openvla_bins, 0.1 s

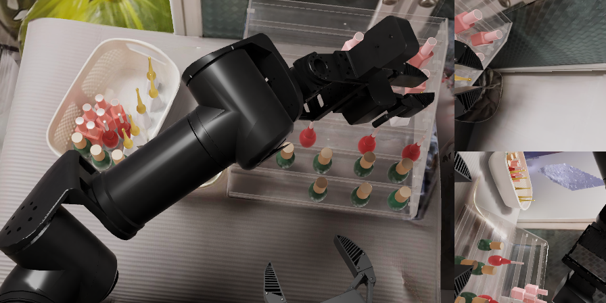R 98 126 888, -36 -78 52, 93 -35 13, 94. L 270 -87 906, 80 -4 59, 28 90 -32, 21. Camera 1026, 0 -33 -94

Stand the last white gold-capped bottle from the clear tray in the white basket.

128 128 128 128 128 128 254 130 128 130 129 128 128 50
